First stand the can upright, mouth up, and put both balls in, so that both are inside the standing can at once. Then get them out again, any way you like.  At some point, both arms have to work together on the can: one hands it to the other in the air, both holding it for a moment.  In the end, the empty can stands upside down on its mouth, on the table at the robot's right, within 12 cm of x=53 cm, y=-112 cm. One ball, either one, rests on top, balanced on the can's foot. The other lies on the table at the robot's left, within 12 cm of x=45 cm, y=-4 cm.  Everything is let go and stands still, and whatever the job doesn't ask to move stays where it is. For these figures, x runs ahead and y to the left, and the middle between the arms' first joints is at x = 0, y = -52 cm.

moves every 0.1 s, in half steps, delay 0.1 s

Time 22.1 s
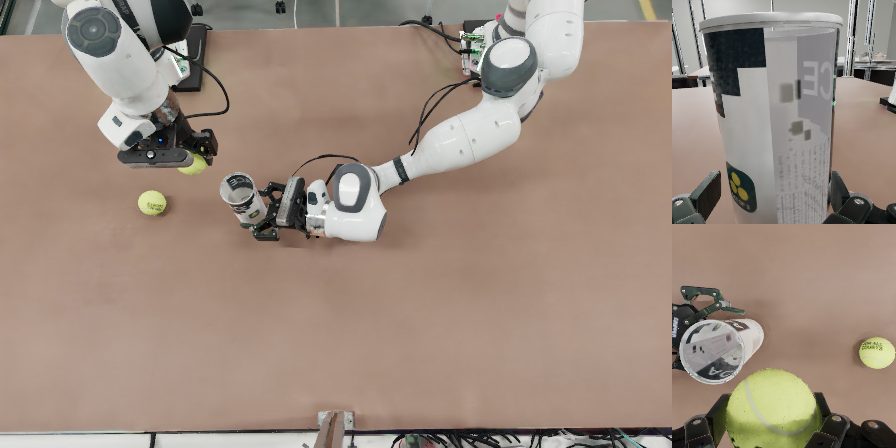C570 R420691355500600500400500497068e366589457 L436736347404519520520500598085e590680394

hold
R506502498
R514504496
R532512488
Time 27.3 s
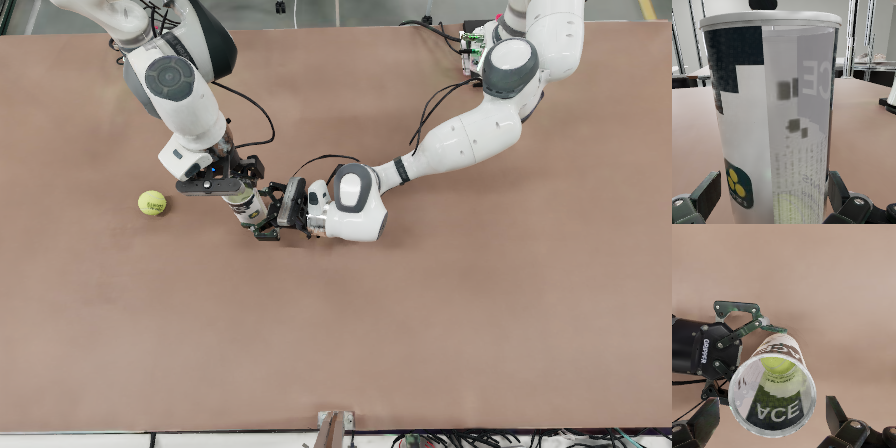C570 R439705348499600500400499497085e373594439 L436736347404519520520500598085e590681394

R472464506
R452466510
R436472514
R418486519
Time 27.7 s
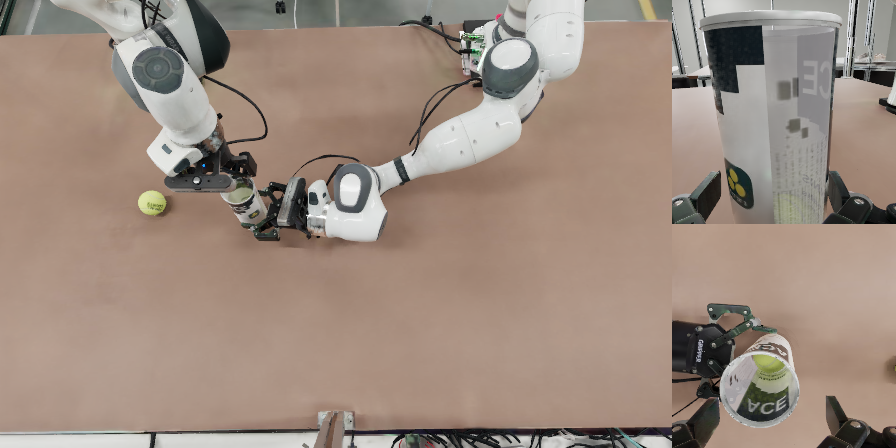C570 R436701347498600500400498498085e372593441 L436736347404519520520500598085e590681394

R408500525
R402508529
R402510529
R406512527498498494500
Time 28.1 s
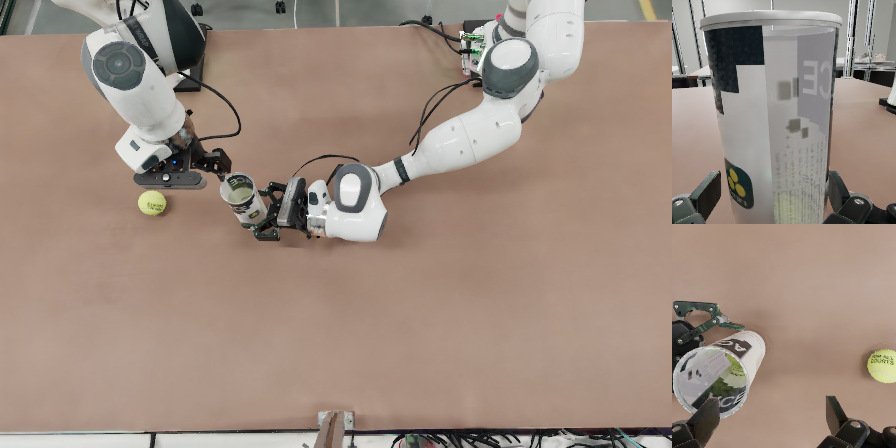C570 R421699349497600501400497498085e368591448 L436736347404519520520500598085e590681394

R410514525498498494500
R416526523496496494500
R422538521496496494500
R430554518496496492500
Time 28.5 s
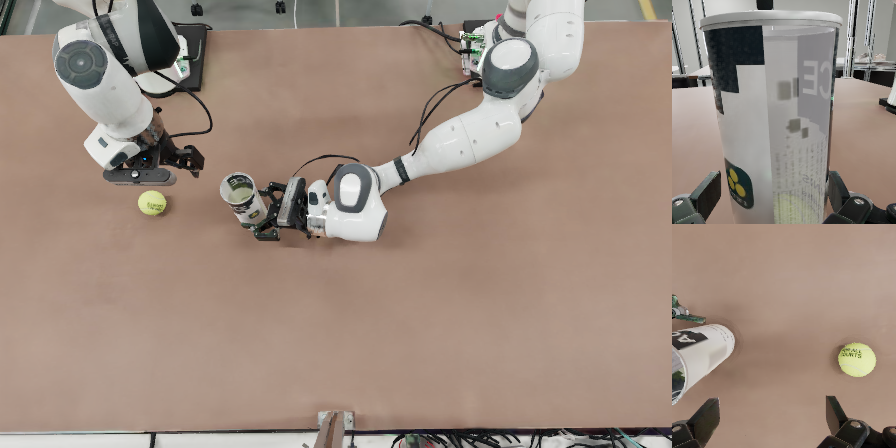C570 R406701352497600502400497498085e365589454 L436736347404519520520499598085e590681394

R434566516496498492500
R436572514496498492500
R436574514496498494500
R438572514496498494500
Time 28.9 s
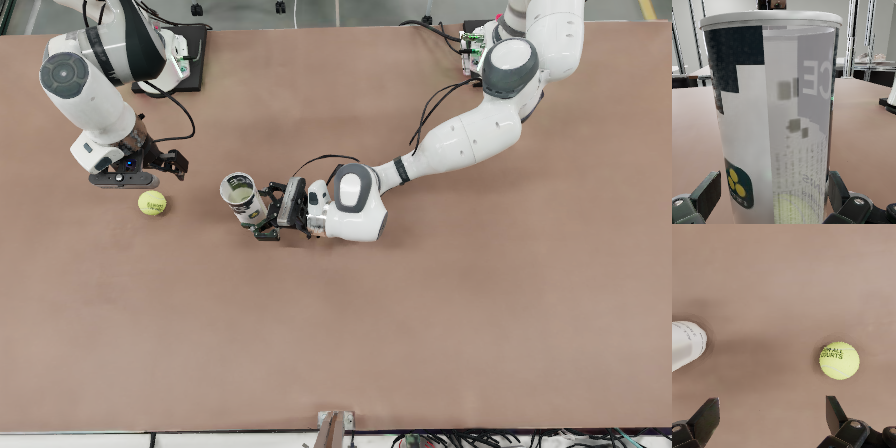C570 R396708354497600502400497498085e364589455 L436736347404519520520499598085e590681394

R438572512496496494500
R438574510496496494500
R436576508496496494500
R438578506496498496500
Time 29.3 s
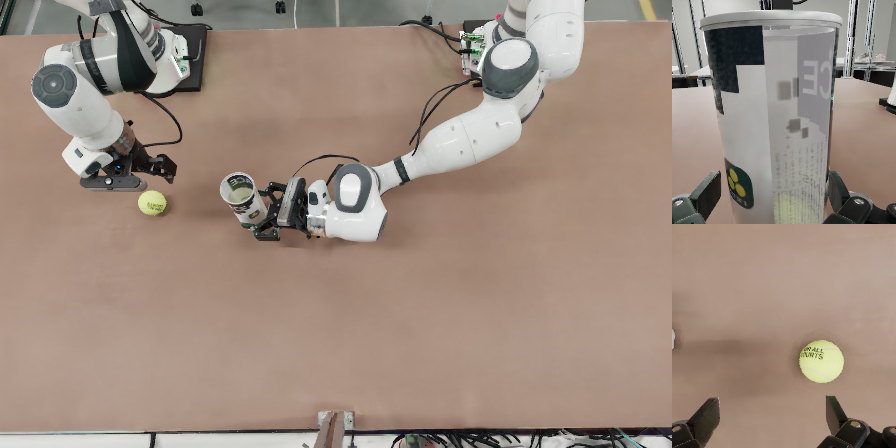C570 R385719357498600502400498498085e362589454 L436736347404519520520499598085e590681394

R444574504
R456564500
R464554498
R470546496496496498500
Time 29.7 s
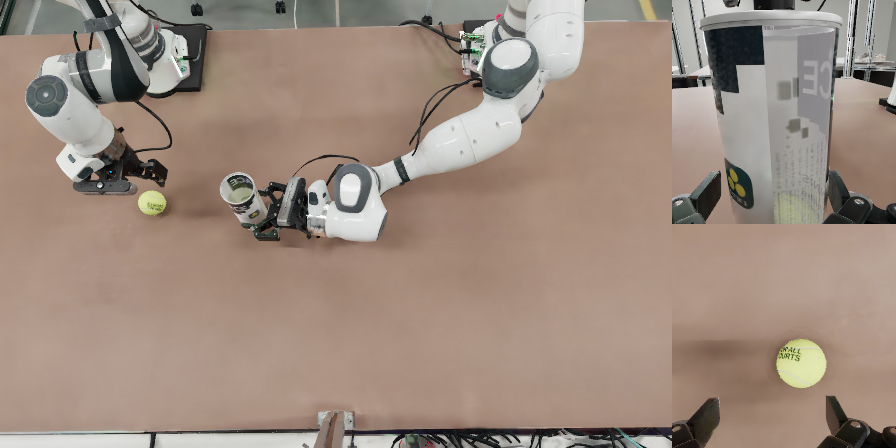C570 R376727358499600502400499499085e361589451 L436736347404519520520499598085e590681394

R472540496496494498500
R476536496496494498500
R478532496496496498500
R484528494
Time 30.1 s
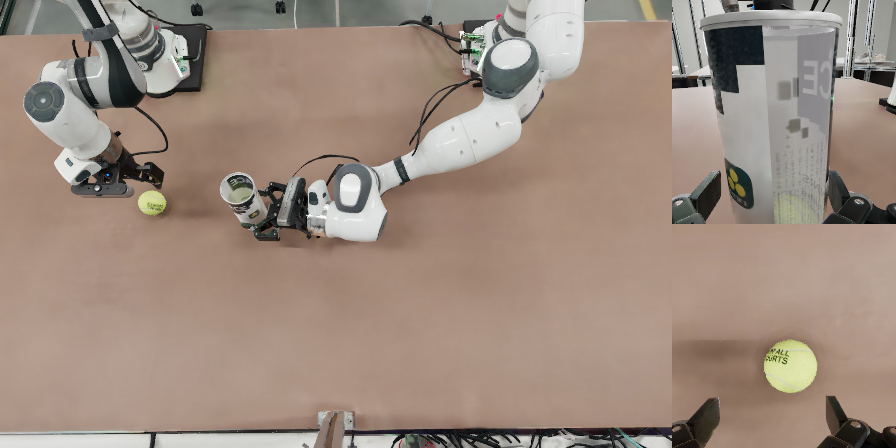C570 R373731359499600502400499499085e361590449 L436736347404519520520499598085e590681394

R484528496
R484528496
R482528496
R484528496
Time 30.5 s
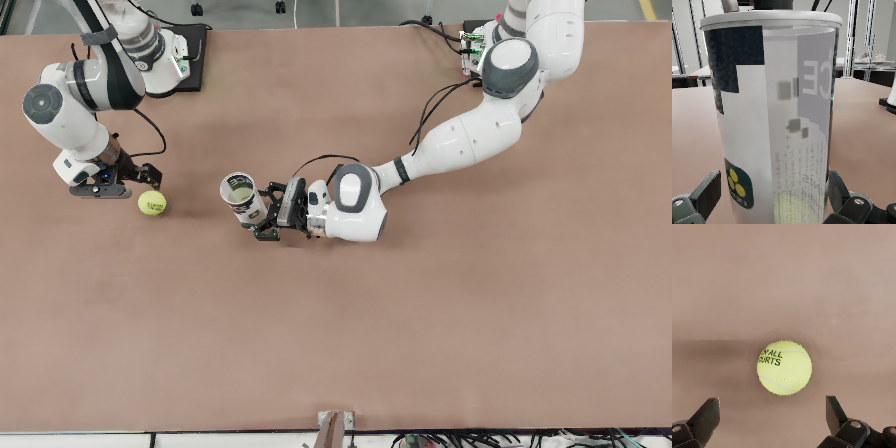C570 R371733359499600501400499499085e361590448 L436736347404519520520499598085e590681394

R488524496
R492520494
R496518494
R496516494
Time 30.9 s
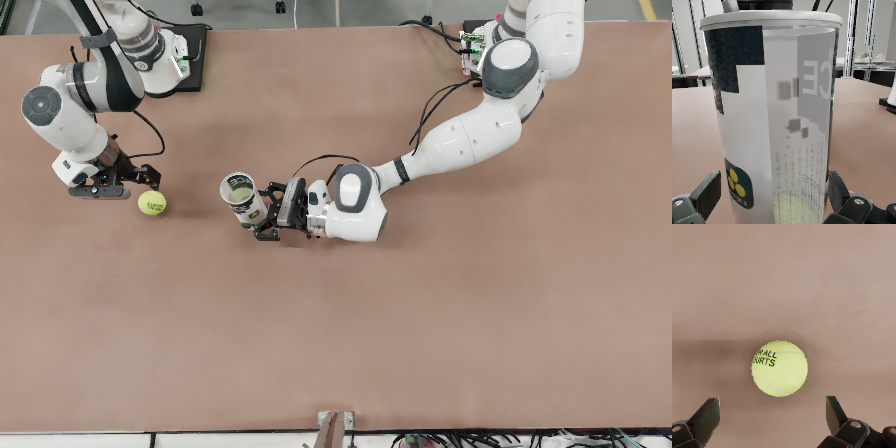C570 R370734359499600502400499499085e360590447 L436736347404519520520499598085e590681394

R496516494
R496514496
R498510498
R500506498
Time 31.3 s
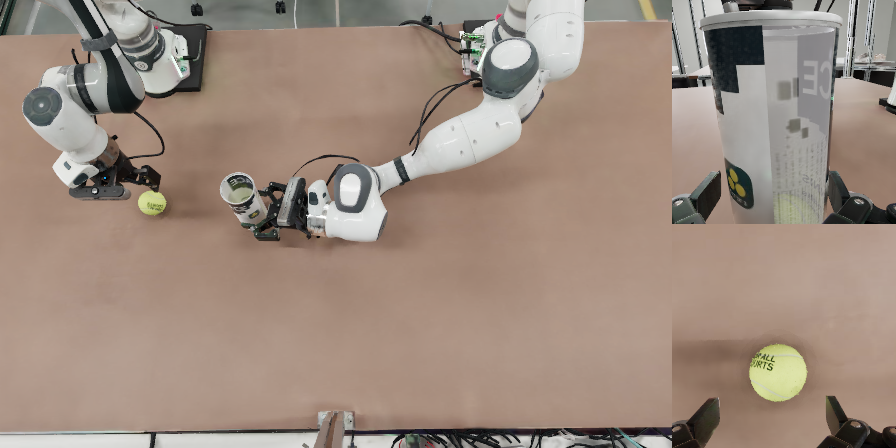C570 R369736358500600500400500498085e360590446 L436736347404519520520499598085e590681394

hold
R504498500
R504496500
R504496500
R504496500
R504496500
R502496500
R502496500
R500496500
R500496500
R500504498
R500512498
R502534496
R502556494
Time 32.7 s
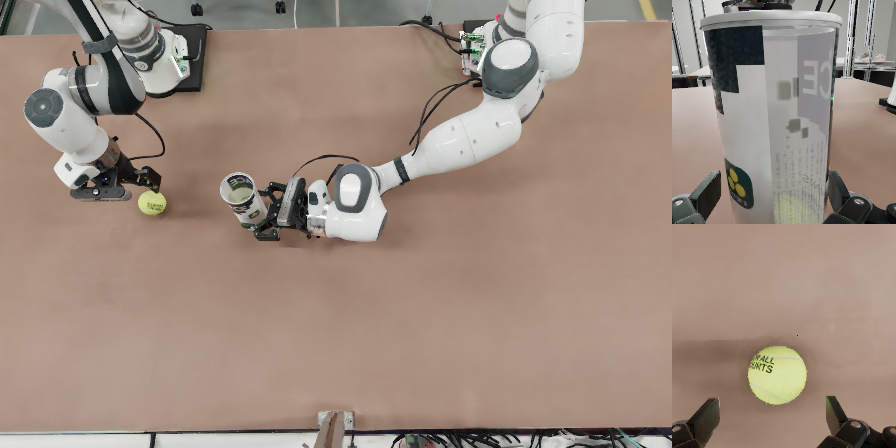C570 R369736358500600500400500497085e360591444 L436736347404519520520499598085e590681394

R502574496
R500582498
R500578500
R498566498
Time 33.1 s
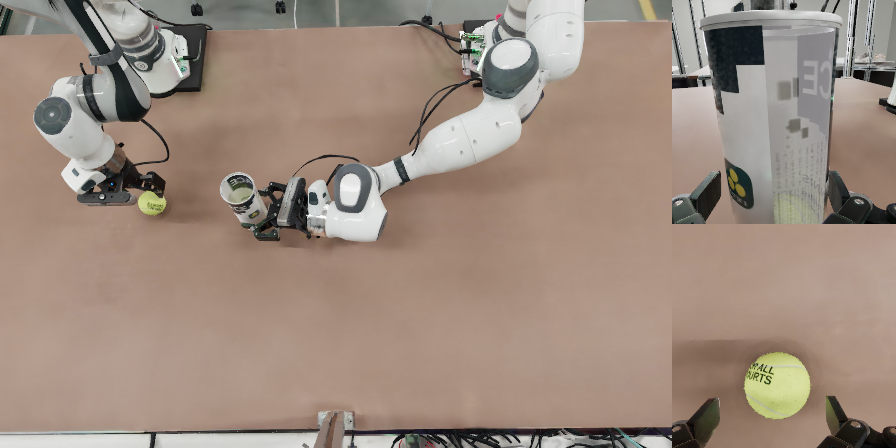C570 R369742357500600499400500497085e361592439 L436736347404519520520499598085e590681394

R500552496
R500540494
R500534492
R500532492
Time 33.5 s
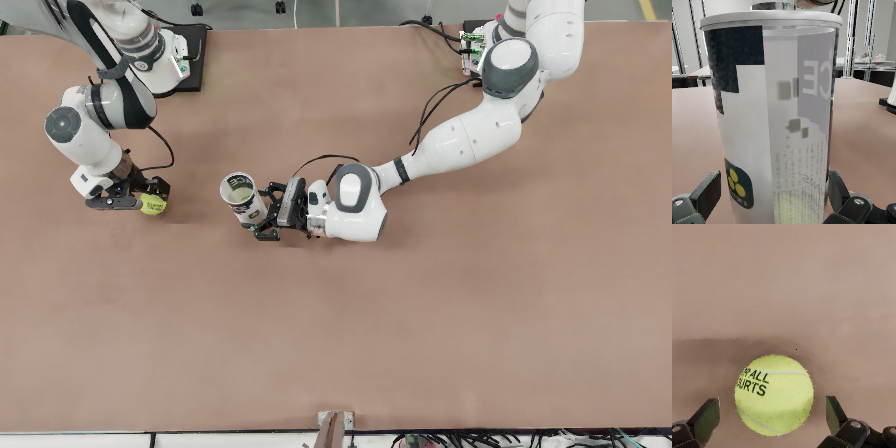C570 R369750358501600500400501498085e361595433 L436736347404519520520499598085e590681394

R500532492
R500528492
R500526490
R500524490
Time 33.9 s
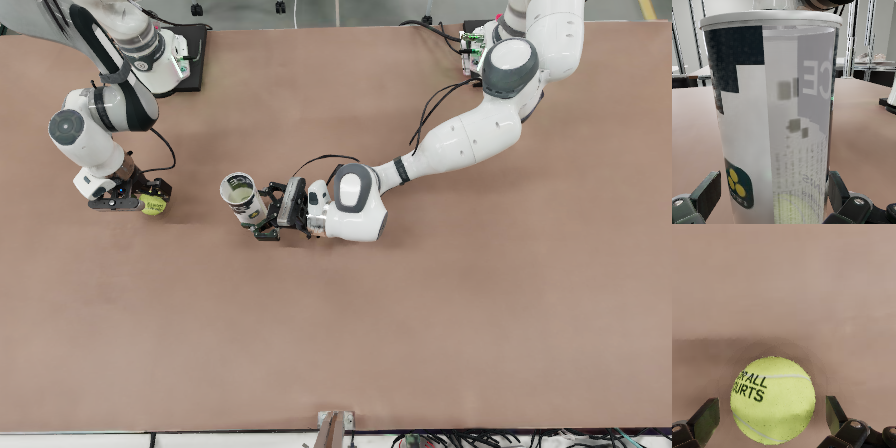C570 R369753358501600499400501498085e361596430 L436736347404519520520499598085e590681394

R500522490
R500518492
R500516492
R500514492
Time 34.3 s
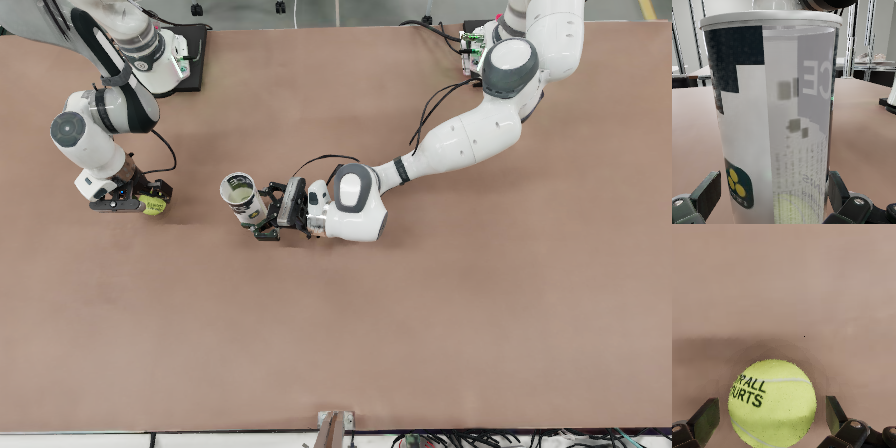C570 R369754358501600500400501498085e361597429 L436736347404519520520499598085e590681394

R500514492
R500514492
R500514494
R500510494
R500506496
